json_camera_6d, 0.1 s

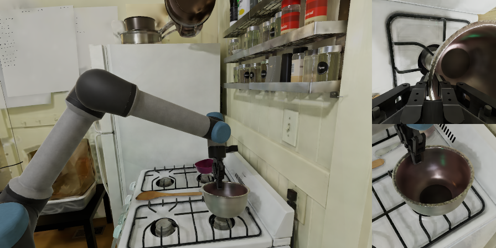R 137 250 790, 3 97 -23, 9 -23 -97, 8. Camera 517, -4 -98 -22
{"arm": {"position": [0.137, 0.250, 0.790], "rotation": [0.996, -0.008, 0.090, 0.086, -0.231, -0.969], "gripper": 0.008}}

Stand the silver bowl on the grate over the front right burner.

{"arm": {"position": [0.132, 0.236, 0.788], "rotation": [0.996, -0.009, 0.091, 0.086, -0.226, -0.970], "gripper": 0.000}}
